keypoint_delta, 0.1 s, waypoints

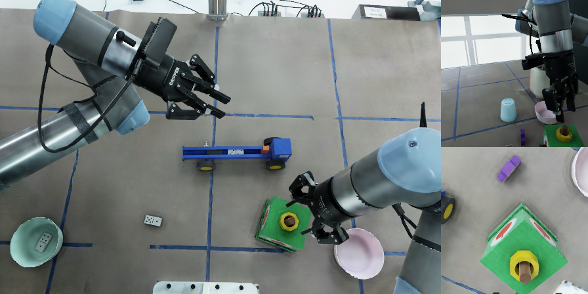R 174 617 71, -24 96 -11, 42 0 -91, 58. L 6 487 264, 86 42 -28, -30 0 -95, 29. Camera 807, 1 94 35, 100 -1 0

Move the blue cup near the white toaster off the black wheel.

R552518525527505509505503511 L500499500499502504497502495
